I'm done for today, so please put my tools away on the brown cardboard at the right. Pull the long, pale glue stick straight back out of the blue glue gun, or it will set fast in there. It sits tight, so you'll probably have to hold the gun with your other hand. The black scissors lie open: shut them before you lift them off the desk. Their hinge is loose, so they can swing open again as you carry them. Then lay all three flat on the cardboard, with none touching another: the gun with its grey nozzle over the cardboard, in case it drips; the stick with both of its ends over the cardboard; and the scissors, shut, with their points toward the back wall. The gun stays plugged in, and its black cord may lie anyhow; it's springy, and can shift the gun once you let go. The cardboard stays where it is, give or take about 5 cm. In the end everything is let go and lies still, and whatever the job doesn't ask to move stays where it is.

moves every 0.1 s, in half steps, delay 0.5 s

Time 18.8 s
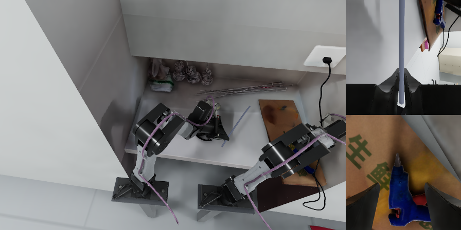C557 R652710342542582540571498430065 L569708353590542507542415468006

R417478540506496515500
R414482537507496517500
R411484536508498519500
R405486537506496519500
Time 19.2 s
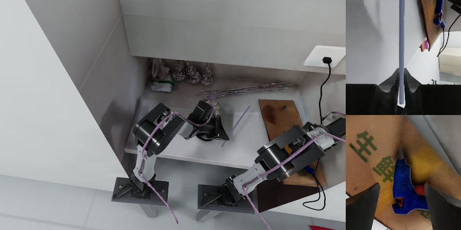C557 R648705343541582541572499430065 L569708353590542507542415468006

R404484539508496520500
R402484540508496520500
R404484539509498522500
R401486538507498523500
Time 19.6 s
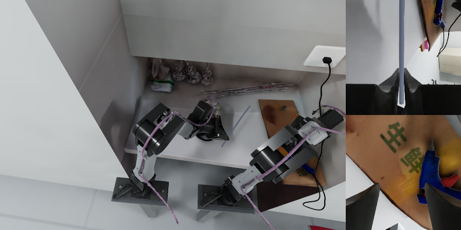C557 R636702349533584543573506432065 L569708353590542507542415468006

R400486536507498523500
R400486536507498523500
R402484536507498523500
R401486534508498525500
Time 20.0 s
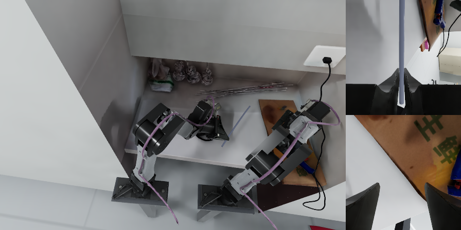C557 R622700355523586545575514435065 L569708353590542507542415468006

R401484534508498525500
R401490534505498524500
R403498531505498524500
R414502527505498522500
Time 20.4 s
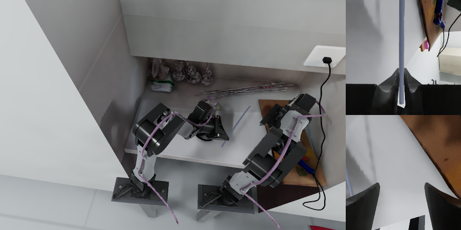C557 R609699362514587547574522437065 L569708353590542507542415468006

R434516518504500516500
R454522514505502511500
R462530507501502508500
R468528502499500507500
